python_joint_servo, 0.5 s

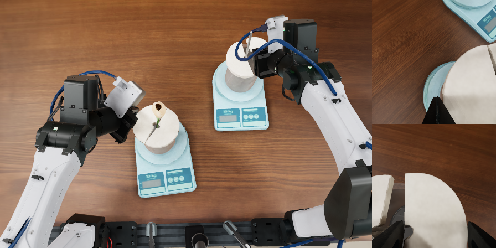R joints 7 93 70 -25 -5 -6, 441 -187 172, 65 16 -74, 24 -97 0, 55. L joints -8 69 50 -37 24 28, 288 141 168, 44 -49 -75, -70 -71 6, 0. Camera 29 29 889, 30 -2 -95, -2 -100 1
right.servo_j([0.118, 1.628, 1.218, -0.429, -0.094, -0.099])
right.gripper.move(0.055)
left.servo_j([-0.135, 1.198, 0.866, -0.649, 0.427, 0.485])
left.gripper.move(0.000)

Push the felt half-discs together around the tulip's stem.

right.servo_j([0.116, 1.630, 1.218, -0.437, -0.096, -0.100])
left.servo_j([-0.132, 1.180, 0.864, -0.658, 0.428, 0.487])
